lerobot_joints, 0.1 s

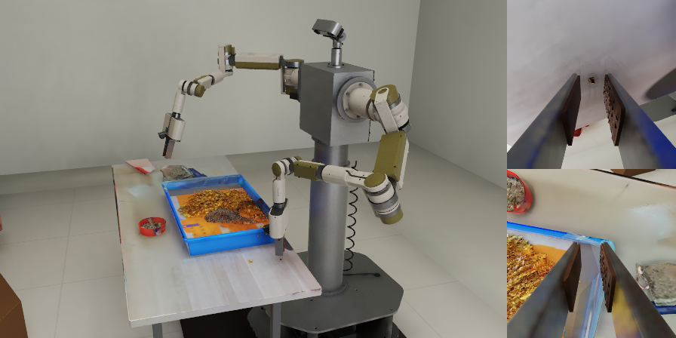R joints -2 48 -92 -103 -77 -137, 604 -334 223, 28 3 -96, 15 -99 1, 18. L joints 30 44 -117 -63 82 -41, 339 285 38, -3 1 -100, -54 -84 1, 21. Camera 940 1678 890, -32 -88 -34, -94 34 0
{"right_j1.pos": -1.9, "right_j2.pos": 47.8, "right_j3.pos": -92.4, "right_j4.pos": -103.0, "right_j5.pos": -77.1, "right_j6.pos": -136.7, "right_grip.pos": 21, "left_j1.pos": 29.5, "left_j2.pos": 43.9, "left_j3.pos": -117.0, "left_j4.pos": -63.4, "left_j5.pos": 81.9, "left_j6.pos": -40.6, "left_grip.pos": 26}

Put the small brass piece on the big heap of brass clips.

{"right_j1.pos": -1.9, "right_j2.pos": 47.8, "right_j3.pos": -92.4, "right_j4.pos": -103.0, "right_j5.pos": -77.1, "right_j6.pos": -136.7, "right_grip.pos": 22, "left_j1.pos": 32.5, "left_j2.pos": 43.4, "left_j3.pos": -117.3, "left_j4.pos": -58.8, "left_j5.pos": 79.9, "left_j6.pos": -41.2, "left_grip.pos": 26}
